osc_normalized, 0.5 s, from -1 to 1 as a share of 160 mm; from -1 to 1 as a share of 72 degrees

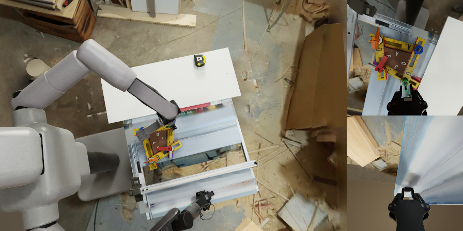R 578 -299 11, 59 12 -80, -20 98 0, 23. L 480 79 72, 2 0 -100, -33 95 -1, 27. Camera 460 -84 1135, 4 18 -98, 97 -23 0

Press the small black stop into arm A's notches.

[-0.027, 0.014, 0.155, 0.042, 0.050, -0.050, 1.00, 0.000, 0.000, 0.000, 0.000, 0.000, 0.000, 0.21]
